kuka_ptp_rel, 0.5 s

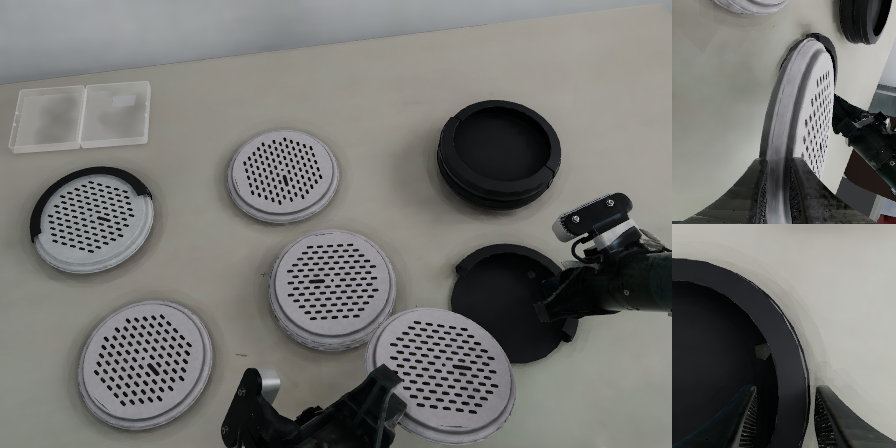R joints -24 97 -28 72 21 -109, 281 -348 27, 45 19 -88, 29 -96 -6, 33. L joints -74 96 -44 -67 -20 -45, 141 -95 133, 45 -64 -62, 41 -47 78, 14. Camera 7 -28 709, 50 -8 -86, -16 -99 0

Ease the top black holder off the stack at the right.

R: PTP_REL {A1 -4.20, A2 4.41, A3 -8.09, A4 -15.34, A5 12.02, A6 14.89}
R: GRIP(33.9)
L: PTP_REL {A1 -3.64, A2 2.83, A3 1.37, A4 -0.79, A5 -3.08, A6 -3.35}
L: GRIP(0.0)
